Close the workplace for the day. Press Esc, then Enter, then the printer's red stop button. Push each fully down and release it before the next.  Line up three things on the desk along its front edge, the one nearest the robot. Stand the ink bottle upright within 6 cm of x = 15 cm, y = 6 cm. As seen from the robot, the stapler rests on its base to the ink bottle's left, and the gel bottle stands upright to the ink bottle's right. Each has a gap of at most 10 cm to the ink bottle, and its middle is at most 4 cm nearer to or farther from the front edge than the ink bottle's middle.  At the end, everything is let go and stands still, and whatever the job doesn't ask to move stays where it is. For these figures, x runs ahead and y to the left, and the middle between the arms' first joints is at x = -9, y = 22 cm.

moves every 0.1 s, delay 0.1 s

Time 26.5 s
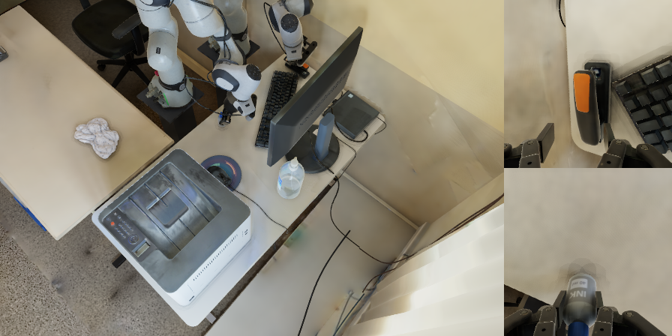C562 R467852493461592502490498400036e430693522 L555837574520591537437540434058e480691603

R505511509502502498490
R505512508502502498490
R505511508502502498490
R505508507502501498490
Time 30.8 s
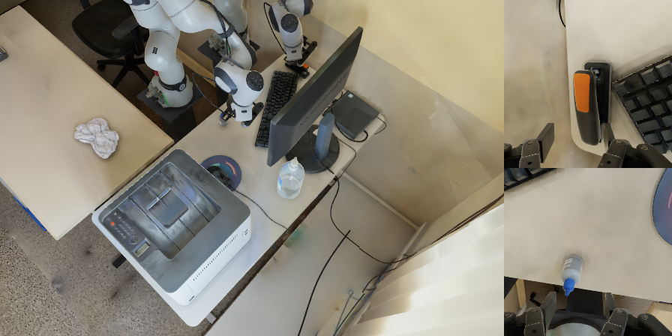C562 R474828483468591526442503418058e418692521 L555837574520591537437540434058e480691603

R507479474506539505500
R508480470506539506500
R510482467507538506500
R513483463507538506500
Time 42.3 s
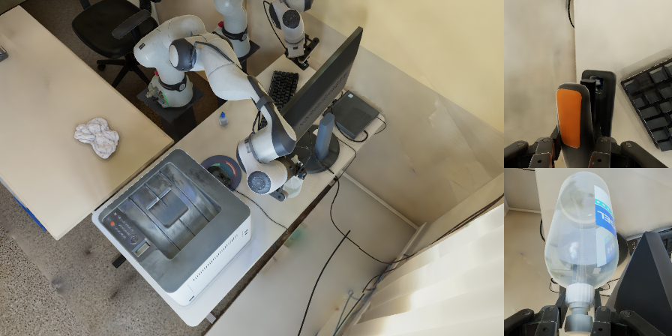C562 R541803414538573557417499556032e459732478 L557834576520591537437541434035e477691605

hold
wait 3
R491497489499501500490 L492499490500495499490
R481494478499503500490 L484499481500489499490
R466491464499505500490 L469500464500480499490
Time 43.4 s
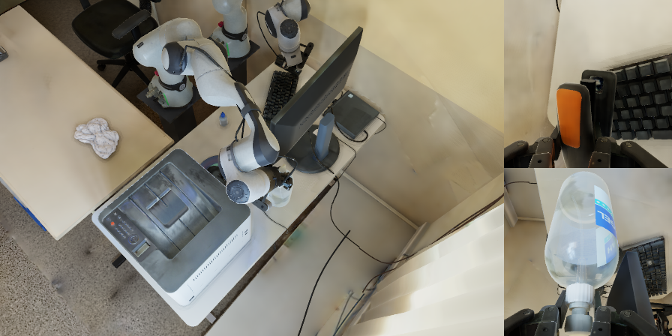C562 R527800401541573554421499562032e453732474 L543834562510591539458540418035e479691601

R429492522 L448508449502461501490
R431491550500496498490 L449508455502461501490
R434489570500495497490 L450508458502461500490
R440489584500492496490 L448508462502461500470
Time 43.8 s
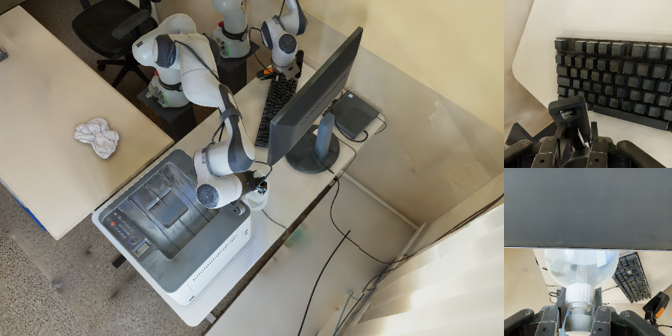C562 R505800401539574554421496561032e447725476 L527835546493592540491539408024e486692595

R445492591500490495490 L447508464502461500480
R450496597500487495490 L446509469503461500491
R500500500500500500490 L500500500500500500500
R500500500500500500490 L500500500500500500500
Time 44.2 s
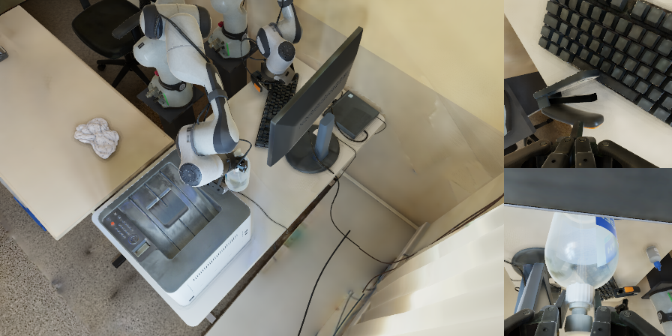C562 R488798421533574559416495553032e441709489 L512837535479591535523539411000e489693591

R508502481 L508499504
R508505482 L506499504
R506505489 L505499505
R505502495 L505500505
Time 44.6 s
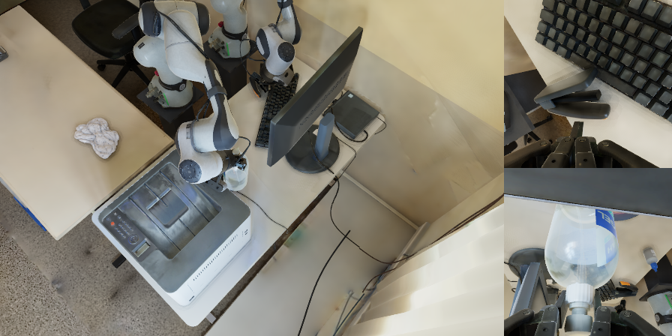C562 R488798420532575558415495553032e440708490 L511837534478591534521539410000e489693590

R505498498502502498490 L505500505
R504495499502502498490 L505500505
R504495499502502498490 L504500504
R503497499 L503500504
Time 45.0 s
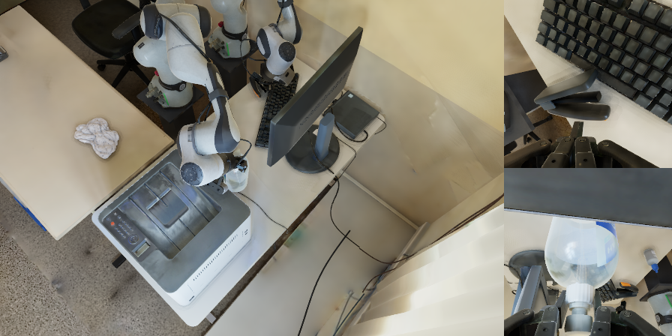C562 R489799419532575558416494553032e441709489 L512837534478591534522539410000e490693590

R503499500 L502500504
R502502500 L501500503
R502502501 L501500503
R501502500 L500499503
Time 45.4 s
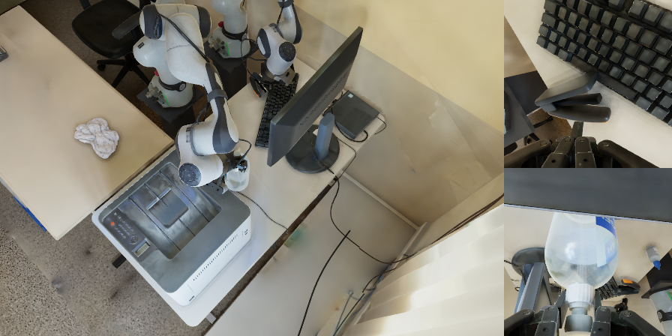C562 R489798419533574559416495554032e441710488 L513837535479591535522539410000e490693590

L500500502
hold
hold
hold
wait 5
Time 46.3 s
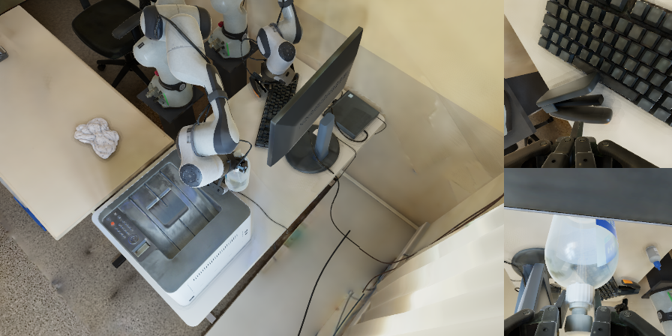C562 R489799419533574559416495554032e441710488 L513837535479591535522539411000e489693590

hold
hold
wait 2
R494500514499498499490 L498500505499511501540
R488501526499495498490 L496499510499522503540
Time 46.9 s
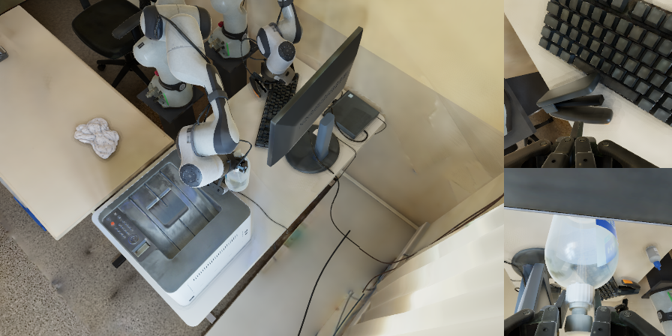C562 R489799419533574559416495554032e441710488 L513836536480591535522539411000e489693591

R476502549499491497490 L494499514499531504540
R466503569499486497490 L493498516498536505540
R456503583498482496490 L493497517498537505540
R452503590497481496490 L494496517498538505540
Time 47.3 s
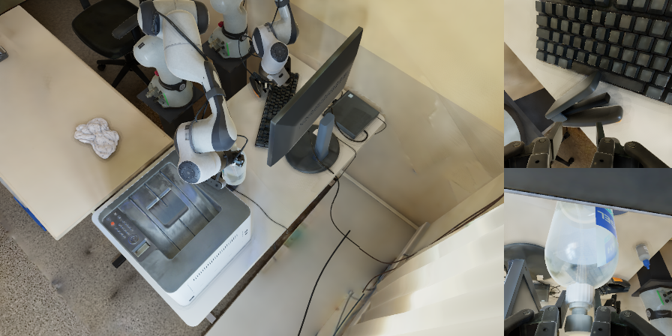C562 R484800428530572563413494548032e438706492 L512837539487591540496539408047e486693592

R447505591496479495490 L495496517497539505533
R443508591496477496490 L495497516497539505520
R443509585496476496490 L495498516497539505507
R444510578496476496490 L496498516497539505500
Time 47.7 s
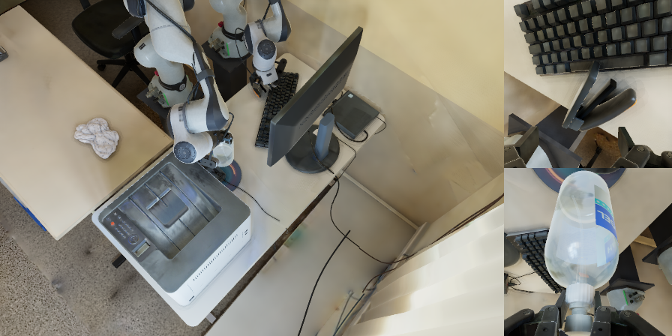C562 R470800450519571568405495531032e428697505 L510836545497591542461537416087e479692596

R451509567496478496490 L496498516497539505500
R457509558496480496490 L496498516497539505500
R467511544496483496490 L498498511497529503500
R475513533495486496490 L500497506498518502500
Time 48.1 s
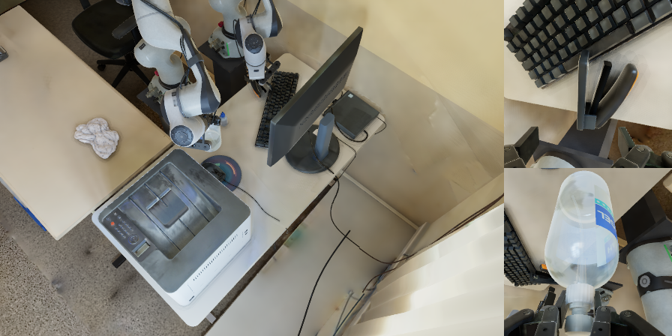C562 R456802468508570571401496514032e417693515 L508836550507591540432534435087e472691603

R484514521495489497490 L502497501498510501500
R490515513495492497490 L502499497498506502500
R493514509496493498490 L501500496499504502500
R494513506496493498490 L500501496499504502500
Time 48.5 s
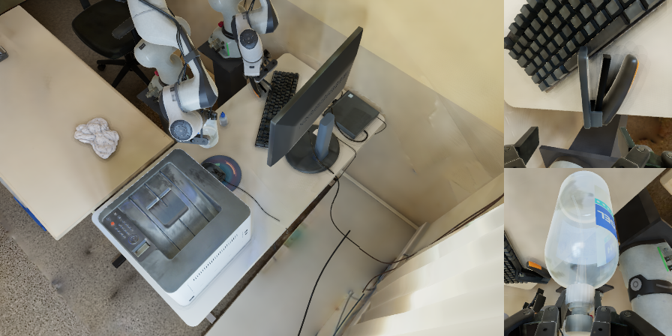C562 R452805473505570571400498510032e413692518 L508835551511592538426533441087e468692607

R494512505496494498490 L500501497499503502500
R494513505496494498490 L500501497
R494514505497494498490
R494514505497494499490
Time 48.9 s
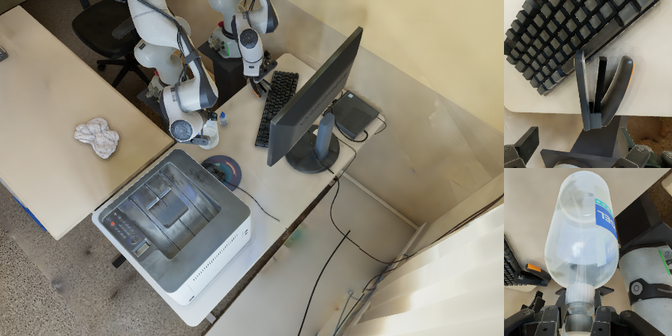C562 R452807474505571570400498509032e413692518 L508835550511592537424532444087e468692607

R494512504497494499490
R494510503497494499490
R494508503498494499490
R494508503498494499490
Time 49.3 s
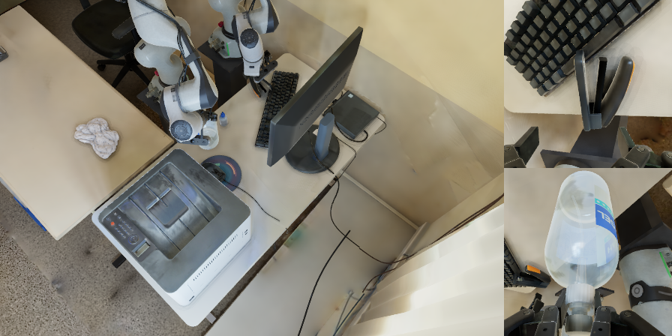C562 R452808474506571570400498509032e413692518 L509835550511592537424532444087e468692607

R494508503498494499490
R495507503498494499490
R496505502498496499490
R497504502498497500490
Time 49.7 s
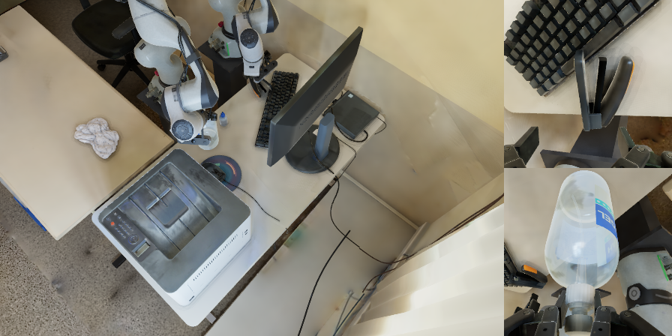C562 R452809474504572570400499506032e413692518 L509835550511592537424532444087e468692607

R497504501
R496504501
R497504501
R497504501
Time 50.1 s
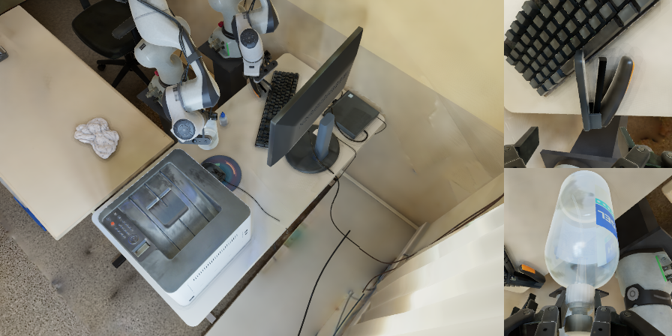C562 R452809474502572569400499504032e413692518 L509835550511592537424532444087e468692607

R497504501
R497504501
R497504501
R497504501
R497504501
R497504501499500500530
R497504501499500500530
R497504501499500500530
R497504501499500499523
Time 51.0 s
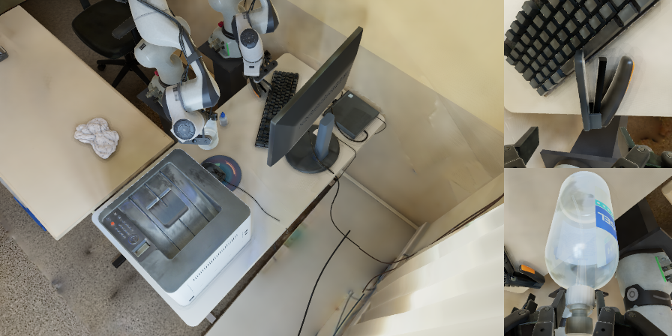C562 R451810474502572569400499504045e413692518 L509835550511592537424532444087e468692607

R499501501500500499510
hold
R500497499
R500497499
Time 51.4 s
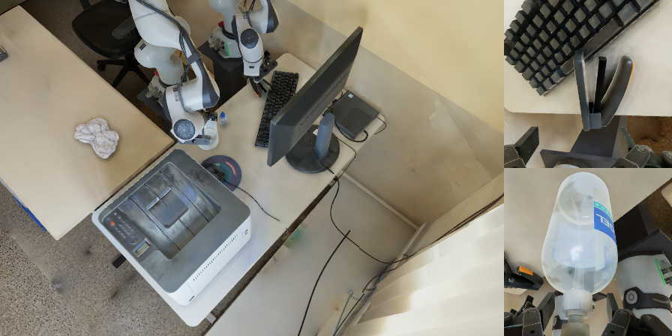C562 R451811475502572569400499504062e413692518 L508835550511592537424531444087e469692607

R500497499
R500497499
R501497500
R501497500
R501490492 L492510496498497500500
R500482485 L484520493496495499500
